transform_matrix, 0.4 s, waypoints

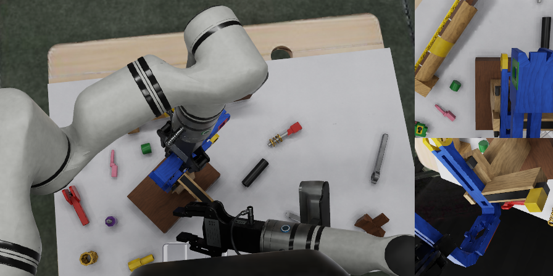R 155 49 272, 24 86 -46, -88 0 -47, 38. L 263 49 271, -17 21 -96, -77 -64 -1, 26. Camera 147 14 1018, 19 -2 -98, -11 -99 0
right matrix: 0.408 -0.880 0.242 0.155 -0.518 -0.005 0.856 0.049 -0.752 -0.474 -0.458 0.272; gripper: 0.038
left matrix: 0.620 -0.765 -0.172 0.263 -0.734 -0.644 0.215 0.049 -0.275 -0.007 -0.961 0.271; gripper: 0.026

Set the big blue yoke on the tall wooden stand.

right matrix: 0.408 -0.881 0.240 0.155 -0.518 -0.006 0.856 0.049 -0.752 -0.473 -0.458 0.272
left matrix: 0.625 -0.762 -0.170 0.265 -0.732 -0.648 0.210 0.048 -0.271 -0.007 -0.963 0.265; gripper: 0.000
